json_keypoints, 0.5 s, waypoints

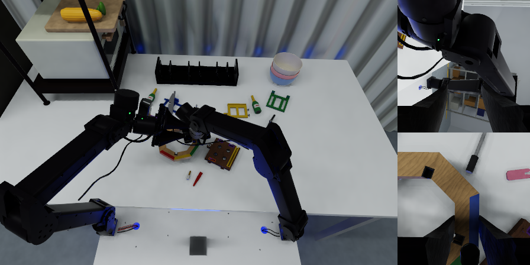R 348 22 46, 34 8 -94, 26 -96 1, 30. L 220 55 278, 4 -96 -27, 9 -27 96, 44. Camera -171 4 853, 56 1 -83, 2 -100 1
{"right": {"points": [307.6, 12.7, 158.5, 341.9, 46.5, 45.7, 355.0, -1.6, 46.3]}, "left": {"points": [215.3, 170.1, 310.5, 223.0, 46.1, 308.8, 217.0, 63.2, 247.0]}}

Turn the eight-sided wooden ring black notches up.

{"right": {"points": [307.5, 14.0, 145.9, 345.4, 33.4, 33.3, 350.7, 14.1, 33.5]}, "left": {"points": [215.3, 170.0, 310.3, 223.2, 45.9, 308.7, 217.0, 63.2, 246.7]}}
